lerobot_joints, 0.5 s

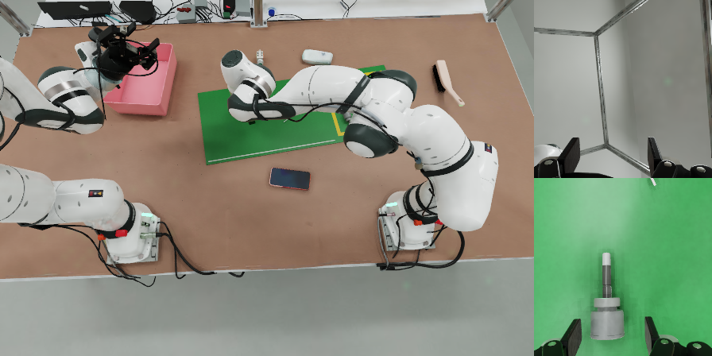R joints 63 53 -11 -74 5 122 132, 427 62 37, 2 -12 -99, -98 -20 0, 60. L joints 1 -8 5 -155 -109 65 53, 406 313 487, 14 -83 54, -9 53 84, 64. Camera -174 26 1018, 31 -2 -95, -4 -100 1
{"right_j1.pos": 62.7, "right_j2.pos": 53.1, "right_j3.pos": -10.5, "right_j4.pos": -73.7, "right_j5.pos": 4.9, "right_j6.pos": 122.1, "right_j7.pos": 132.0, "right_grip.pos": 68, "left_j1.pos": 1.4, "left_j2.pos": -8.2, "left_j3.pos": 5.4, "left_j4.pos": -155.3, "left_j5.pos": -109.1, "left_j6.pos": 64.6, "left_j7.pos": 53.2, "left_grip.pos": 72}

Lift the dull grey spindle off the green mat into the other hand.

{"right_j1.pos": 62.3, "right_j2.pos": 55.0, "right_j3.pos": -10.4, "right_j4.pos": -72.0, "right_j5.pos": 5.0, "right_j6.pos": 122.8, "right_j7.pos": 131.6, "right_grip.pos": 67, "left_j1.pos": 1.4, "left_j2.pos": -8.2, "left_j3.pos": 5.4, "left_j4.pos": -155.3, "left_j5.pos": -109.1, "left_j6.pos": 64.6, "left_j7.pos": 53.2, "left_grip.pos": 72}
